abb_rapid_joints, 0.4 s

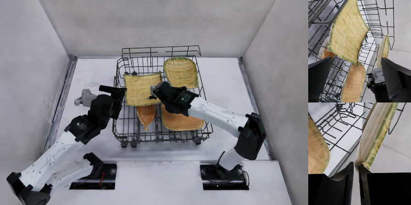R joints 53 90 77 -41 49 -49, 329 -114 230, 83 -17 -53, 54 1 84, 8. L joints -38 46 49 -33 -30 -90, 258 170 258, 90 -7 -43, 39 -31 87, 91. Camera -194 28 952, 53 -1 -85, 0 -100 1
T_ROB_R: MoveAbsJ [52.7,90.1,76.9,-41.3,49.4,-49.5], vmax, fine, tool0;
T_ROB_R: g_MoveTo 7.6;
T_ROB_L: MoveAbsJ [-38.0,46.5,49.4,-32.8,-29.7,-89.7], vmax, fine, tool0;
T_ROB_L: g_MoveTo 90.6;

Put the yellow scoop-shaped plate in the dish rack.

T_ROB_R: MoveAbsJ [49.3,93.3,75.9,-39.6,42.2,-44.1], vmax, fine, tool0;
T_ROB_R: g_MoveTo 0.0;
T_ROB_L: g_MoveTo 91.6;
